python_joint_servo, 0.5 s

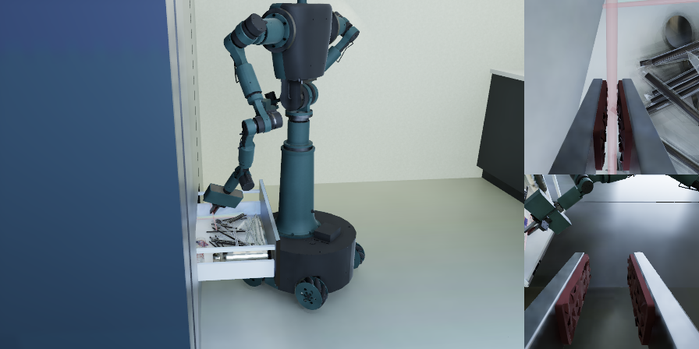R joints 125 -119 133 52 35 -115 -21, 320 -55 417, -28 96 -1, -1 0 100, 21. L joints -56 -79 121 -67 94 25 -76, 258 372 95, 59 -1 -81, -52 -77 -37, 5. Base. Camera -982 1769 943, 54 -77 -34, -82 -57 0
right.servo_j([2.184, -2.077, 2.315, 0.913, 0.608, -2.008, -0.368])
right.gripper.move(0.021)
left.servo_j([-0.971, -1.373, 2.113, -1.168, 1.636, 0.434, -1.323])
left.gripper.move(0.005)
base.move(0.000, 0.000, 0.000)

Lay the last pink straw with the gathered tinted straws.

right.gripper.move(0.020)
left.servo_j([-0.962, -1.397, 2.106, -1.215, 1.529, 0.441, -1.192])
left.gripper.move(0.003)
